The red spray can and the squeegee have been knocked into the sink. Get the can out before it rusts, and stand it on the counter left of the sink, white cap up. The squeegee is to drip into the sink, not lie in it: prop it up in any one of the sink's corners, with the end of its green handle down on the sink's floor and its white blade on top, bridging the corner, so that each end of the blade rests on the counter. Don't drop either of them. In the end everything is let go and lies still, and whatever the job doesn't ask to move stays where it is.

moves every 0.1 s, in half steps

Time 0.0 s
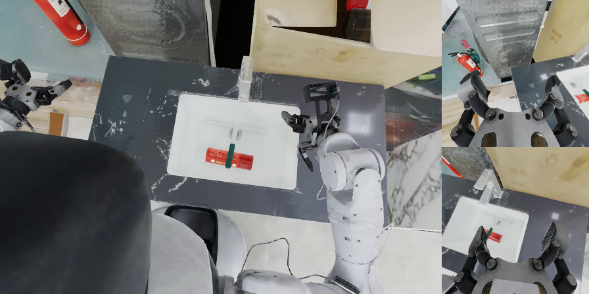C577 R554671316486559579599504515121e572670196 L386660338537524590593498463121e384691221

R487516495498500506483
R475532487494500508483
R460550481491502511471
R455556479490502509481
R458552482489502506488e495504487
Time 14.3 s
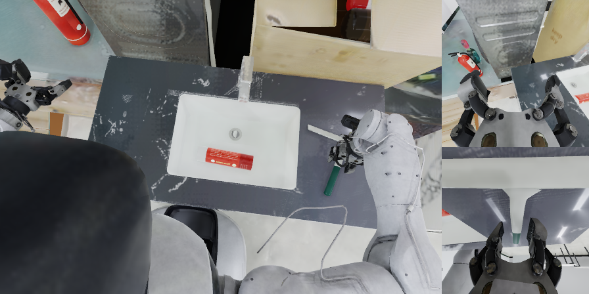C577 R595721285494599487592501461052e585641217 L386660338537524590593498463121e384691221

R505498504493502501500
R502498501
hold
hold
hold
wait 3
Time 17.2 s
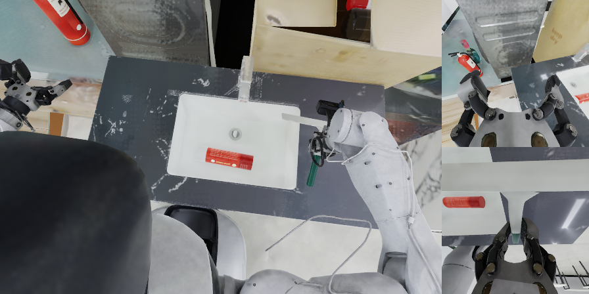C577 R572704294500600509598502479021e588633212 L386660338537524590593498463121e384691221

R433476524519484497490
R431476525519482495490
R434478522518484494490
R432480523519484497490
R431480525519482497490
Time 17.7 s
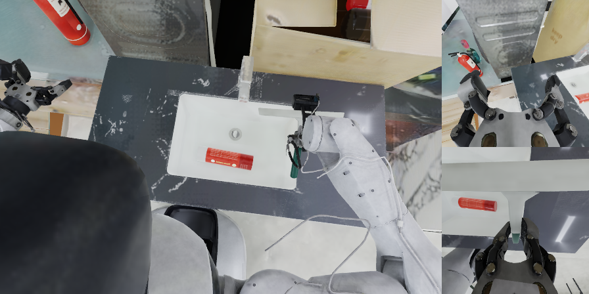C577 R556699300501597525600501493021e588634213 L386660338537524590593498463121e384691221

R435482520517482496490e498494514
R432482521517482496490e497496516
R430480522519482497490
R434482522519482497490
R435486520517482496490
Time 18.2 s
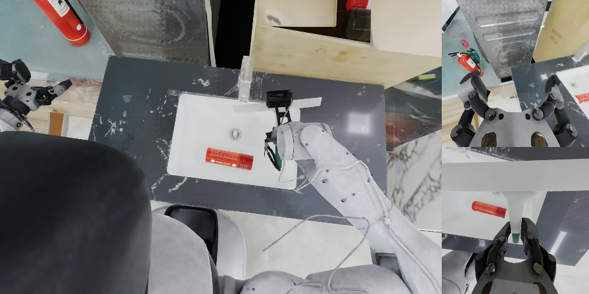C577 R540695305499592539600498508021e587634217 L386660338537524590593498463121e384691221

R430486521517480496490
R433488519516480498490
R433488519516480498490
R430490521516480498490
R433490519515480500490
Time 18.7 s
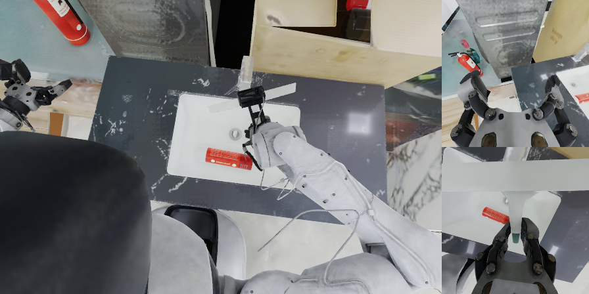C577 R523692311493585552597493524021e585636224 L386660338537524590593498463121e384691221

R433492519513480499490
R430492522515480500490
R429492520514480502490
R431496519512480503490
R428498522512480503490e477530534
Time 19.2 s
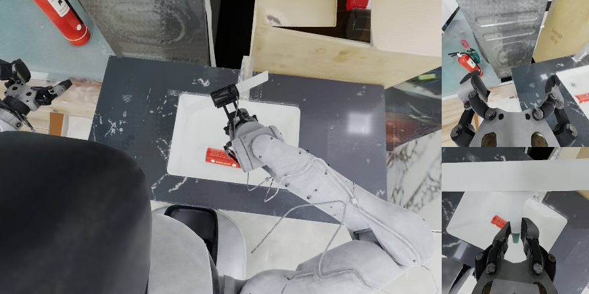C577 R508690315484579559592491537021e582639231 L386660338537524590593498463121e384691221

R431498525512480503490e475532533
R431506525508482506490
R432512528508484508490
R430516527507484509490
R438532524504484510490
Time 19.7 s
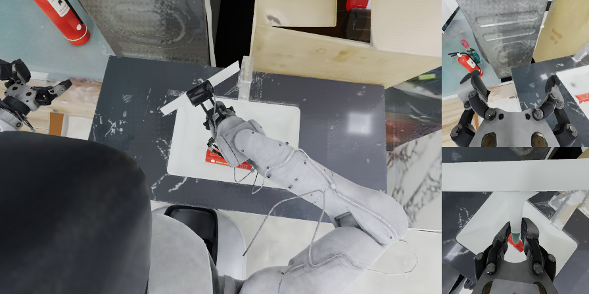C577 R489692322469572562585492552021e575647240 L386660338537524590593498463121e384691221

R447546523502488510490
R453556524501490509490
R469536513500494504490
R483542510500498504490
R482556512501496507490
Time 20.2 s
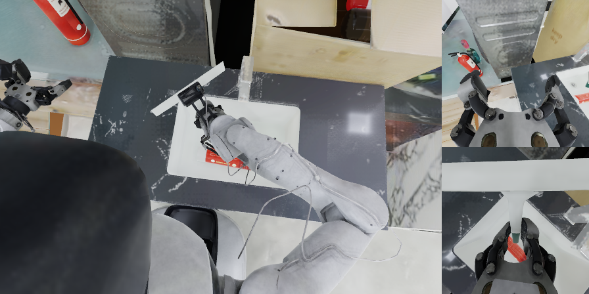C577 R481703327460569560582497558021e570653243 L386660338537524590593498463121e384691221

R481576509498496506490
R489552506e482532497
R492550503499498502490e486532492
R491560505500498504490
R495570502
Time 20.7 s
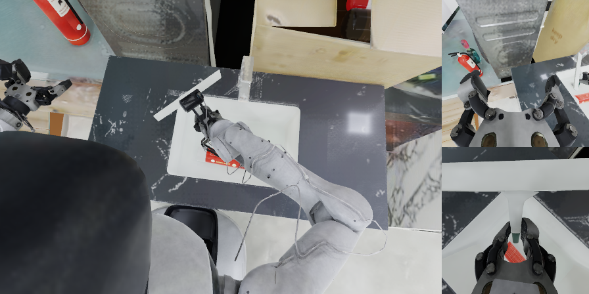C577 R478718329456568559580500560021e566660242 L386660338537524590593498463121e384691221

R497546501
R497534501501500503490
R496534500
R499540497
R496530498499498502490
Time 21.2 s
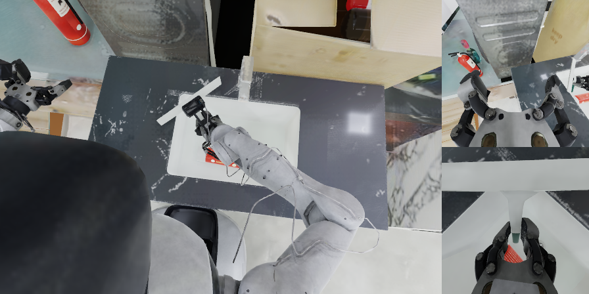C577 R478727329456568559580501560021e564664241 L386660338537524590593498463121e384691221

R497520501
R497516501
R496514498
R496514498
R497514501
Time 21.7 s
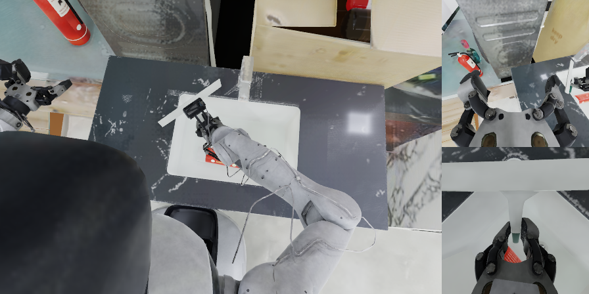C577 R478731329455567559580502560021e563665241 L386660338537524590593498463121e384691221

R497512501
R497510501
R496506498
R496502498
hold
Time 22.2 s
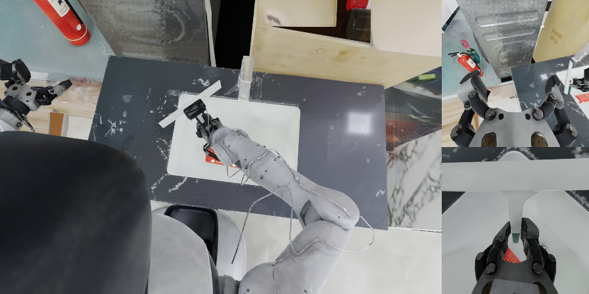C577 R478734329455567558580502560021e562666241 L386660338537524590593498463121e384691221

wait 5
R499504502
R499510502
R502512501
R501512498
R501512498
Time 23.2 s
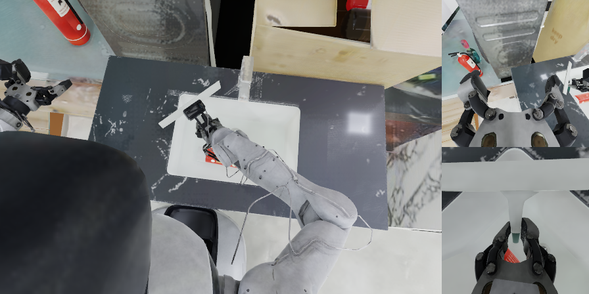C577 R478735329455567559580501560021e561667241 L386660338537524590593498463121e384691221

R501512498
R503512499
R502514501
R502512501
R501514498
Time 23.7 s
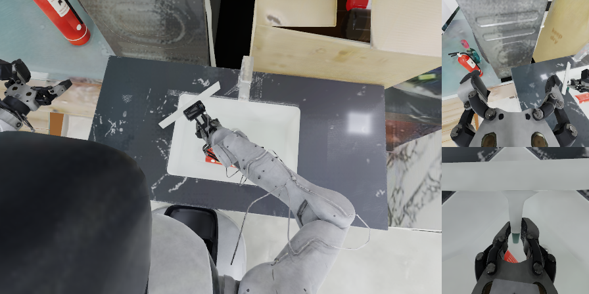C577 R477737329454566559580501560021e561667241 L386660338537524590593498463121e384691221

R500500500500500500490
R500500500
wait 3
R502502501500500500537
R502502501500500500537
R502502501500500500530
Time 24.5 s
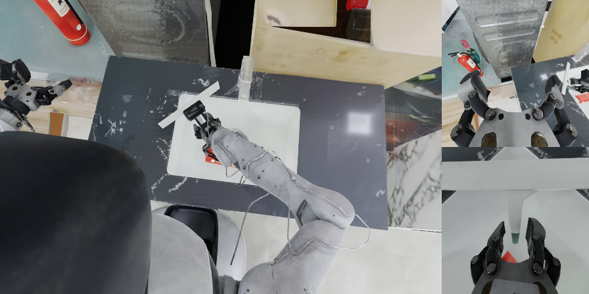C577 R477737329454566559580501560046e560668241 L386660338537524590593498463121e384691221

R500500500500500500511
hold
hold
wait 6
R509482484
R519466471
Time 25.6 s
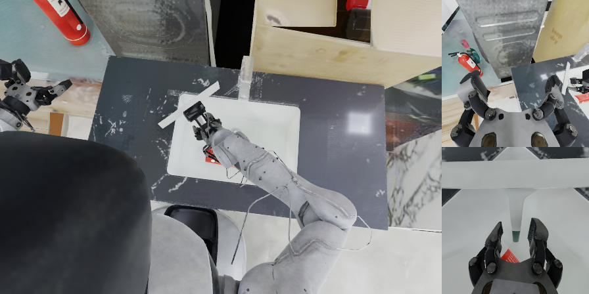C577 R478736328454566559580501560056e561667241 L386660338537524590593498463121e384691221

R530458460498496495500
R535456458494490489500
R535466458491482481500
R534480460486478477500
R533492464485476474509
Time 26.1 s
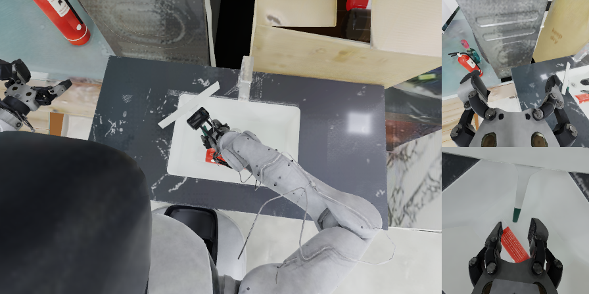C577 R486729316458578546571496571058e570658238 L386660338537524590593498463121e384691221

R529494467485476474509
R527500466485476474514
R526502470487478475510
R526506470485478474514
R521508470485476474510
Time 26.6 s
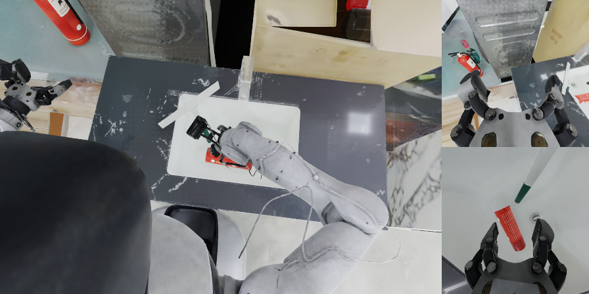C577 R493730307470592526553493585078e571653242 L386660338537524590593498463121e384691221

R522514473485476474515e485500520
R522518473485476474510e482504521
R522522474484476476506
R522526474484476476500
R520530478486480477500
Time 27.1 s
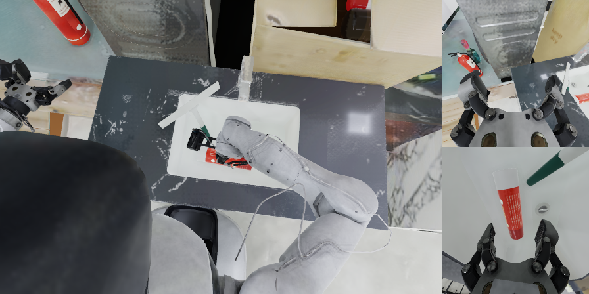C577 R498736300488599508532496595090e566653247 L386660338537524590593498463121e384691221

R514530482488482482500
R512526488491486485500
R509516495495494491500
R503514499498496495500e491488516
R502516501e491486516
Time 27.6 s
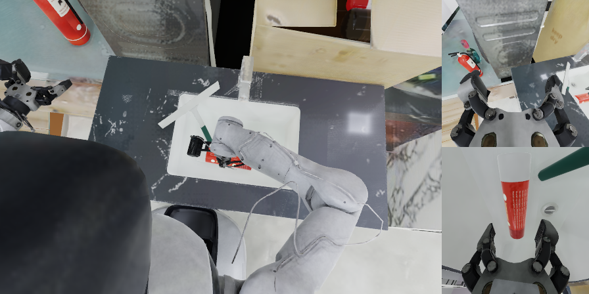C577 R500741297496600502523499597090e562653251 L386660338537524590593498463121e384691221

R504516502497498497500
R504514500
R503512499499498497500
R503514499
R501514498499498497500
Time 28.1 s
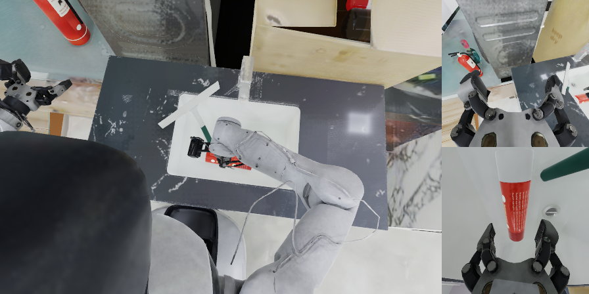C577 R500744297498600501522500598090e561653253 L386660338537524590593498463121e384691221

R503510499e494494508
R501504498e497492507
hold
hold
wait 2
R504522502
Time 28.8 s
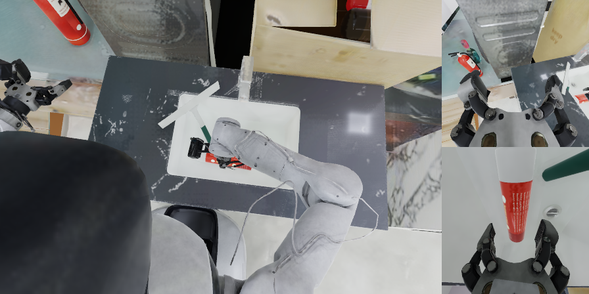C577 R500745297499600500521500598090e560652254 L386660338537524590593498463121e384691221

R506542502497500501500
R508538497
R505530498
R500528500
R501530498
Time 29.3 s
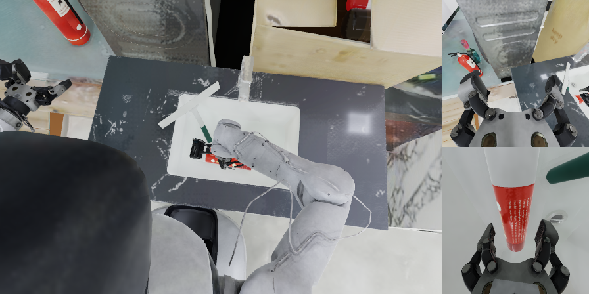C577 R501753298498600499522501598090e558655254 L386660338537524590593498463121e384691221

R502524496
R503518497
R501516498
R501516498
R501516498
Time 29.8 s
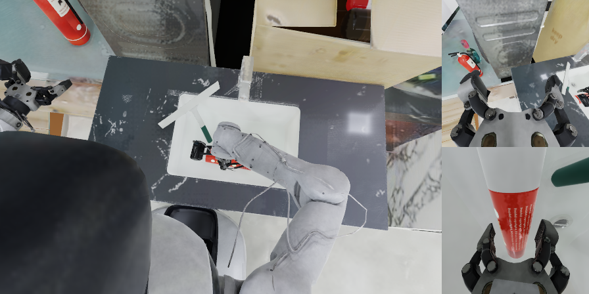C577 R501758297498600499522501598090e556657254 L386660338537524590593498463121e384691221

R501516498
R501512498
R501506498500498500460
R503502499501498498460
R503502499501500498460
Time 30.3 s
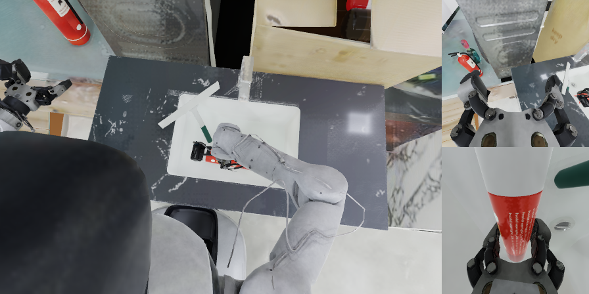C577 R501760297498600499521501598065e556658254 L386660338537524590593498463121e384691221

R501502498500500500460
R501502498500500500460
R501502498500500500460
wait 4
R500486500501500503490
R500472500500500504490
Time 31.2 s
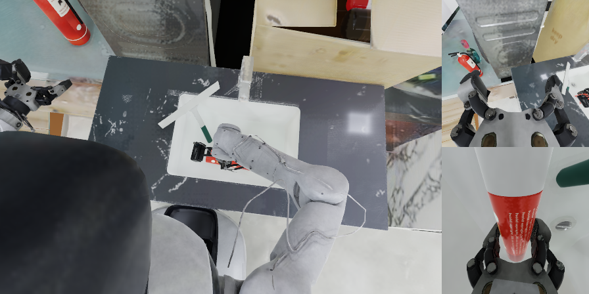C577 R501759296498600499521501598065e557657253 L386660338537524590593498463121e384691221

R489442506503500514490
R479420513507498525490
R467404516509498530490
R461398516507498529490
R448396519508498532490
